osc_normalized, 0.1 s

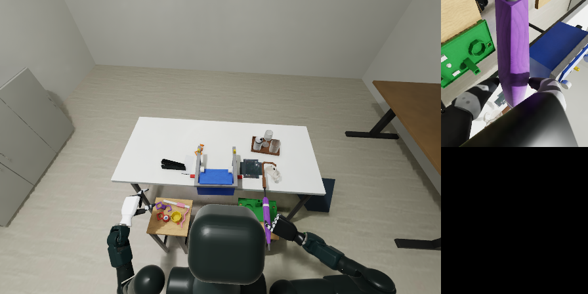R 302 -223 145, 55 55 -62, 6 72 70, 33, tips 8 69 189, 24 122 187, 7 87 132, -14 98 127, -34 112 121. L 365 382 157, 68 -64 -35, 73 53 44, 72, tips 7 83 192, -3 155 195, 15 94 146, 37 102 140, 57 114 132. Camera -41 1 1134, 62 4 -78, 10 -99 2

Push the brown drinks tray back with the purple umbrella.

[-0.018, 0.003, -0.019, 0.000, 0.000, 0.000, 0.80, 0.000, 0.000, 0.000, 0.000, 0.000, 0.000, 0.000, 0.000, 0.000, 0.000, 0.000, 0.000, 0.000, 0.000, 0.000, 0.000, 0.000, 0.000, 0.000, 0.000, 0.000, -0.50, 0.000, 0.000, 0.000, 0.000, 0.000, 0.000, 0.000, 0.000, 0.000, 0.000, 0.000, 0.000, 0.000, 0.000, 0.000]
